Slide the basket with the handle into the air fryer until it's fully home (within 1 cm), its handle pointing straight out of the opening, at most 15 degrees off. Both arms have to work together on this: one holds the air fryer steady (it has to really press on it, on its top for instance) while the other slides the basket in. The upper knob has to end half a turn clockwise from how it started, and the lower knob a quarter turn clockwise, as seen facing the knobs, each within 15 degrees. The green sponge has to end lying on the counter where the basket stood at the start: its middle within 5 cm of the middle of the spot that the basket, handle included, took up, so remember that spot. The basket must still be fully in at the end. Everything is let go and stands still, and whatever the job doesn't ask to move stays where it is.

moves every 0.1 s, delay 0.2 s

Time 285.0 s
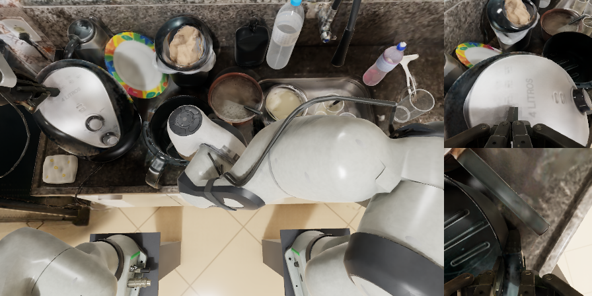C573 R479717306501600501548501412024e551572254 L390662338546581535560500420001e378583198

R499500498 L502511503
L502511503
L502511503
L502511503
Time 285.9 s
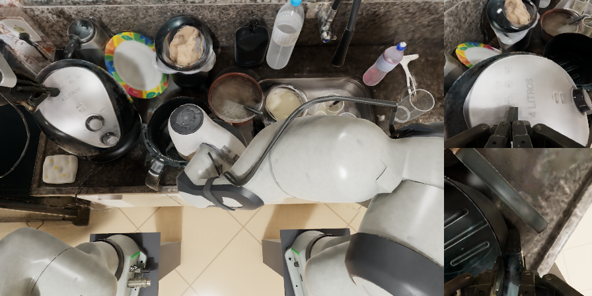C573 R479717305500600500550500413024e551572254 L390662338546581535560500420001e378583198

R500499501500500500519 L502511503
R499499503500501500507 L502511503
R499498504 L502511503
R499498504 L502511503
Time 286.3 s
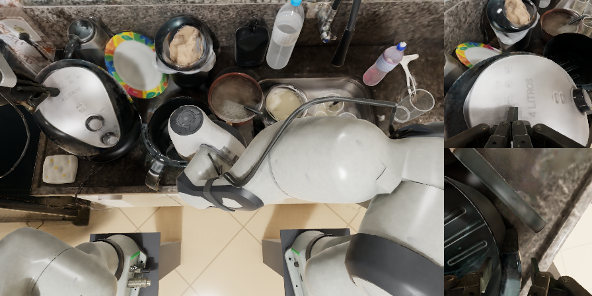C573 R479717304500600500550500414051e551572254 L390662338546581535560500420001e378583198

R499498504 L502511503
R499498504 L502511503
R499498504 L502511503
R499499504 L502511503
R499499503 L502511503
R500482501500500500524 L502511503
R500465500500500500524 L502511503
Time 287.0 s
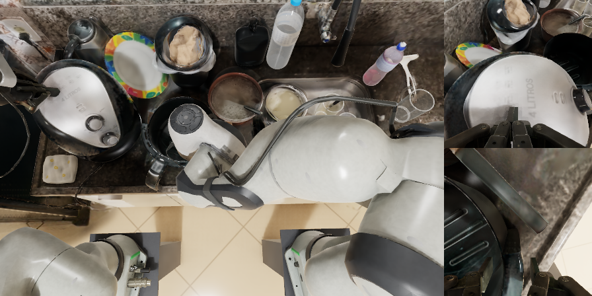C573 R479717306500600500550500413051e551571253 L390662338546581535560500420001e378583198

R494451498502497498524 L502511503
R489443496505493497512 L502511503
R479456492508487494500 L502511503
R471473488509483493500 L502511503
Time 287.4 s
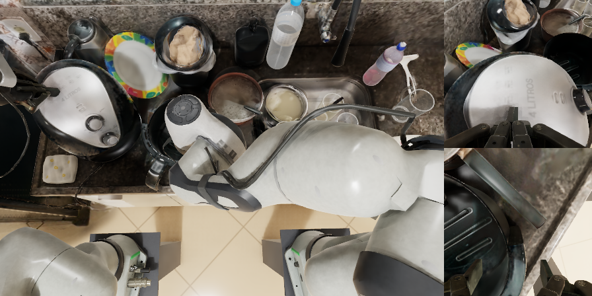C573 R477707306501600500550499413075e552570248 L390662338546581535560500420001e378583198

R464490486510480491500 L502511503
R461500488510480491500 L502511503
R457505489509481491500 L502511503
R453508490508481491500 L502511503
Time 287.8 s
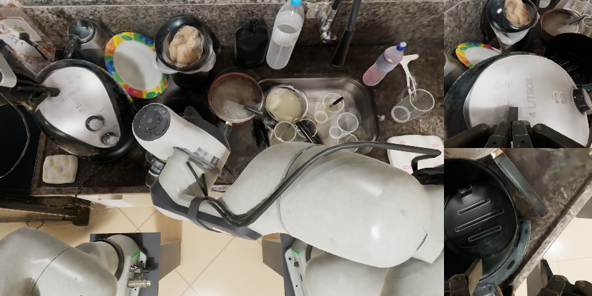C573 R470697302508599512566503425075e552569243 L390662338546581535560500420001e378583198

R454509491507483491500 L502511503
R456510492506485493500 L502511503
R461510493505487494500 L502511503
R471509496503491497500 L502511503
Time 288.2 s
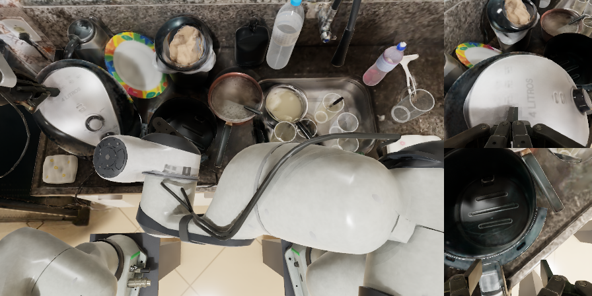C573 R459697299515596523579502439075e548571248 L390662338546581535560500420001e378583198

R475508496503493497500 L502511503
R478507497503494498500 L502511503
R479507496504494498500 L502511503
R479507495503494498500 L502511503
